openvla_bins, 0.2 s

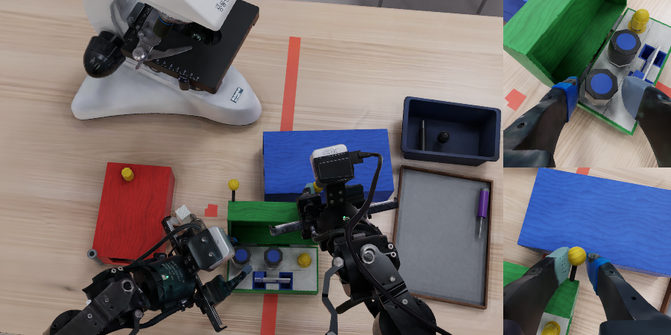R 92 30 841, -15 -38 91, 98 -20 8, 15. L -17 125 852, 73 -17 66, 48 82 -31, 35. Camera 890, 0 -35 -94

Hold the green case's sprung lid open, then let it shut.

128 128 128 128 128 128 0 128 128 129 128 129 128 112
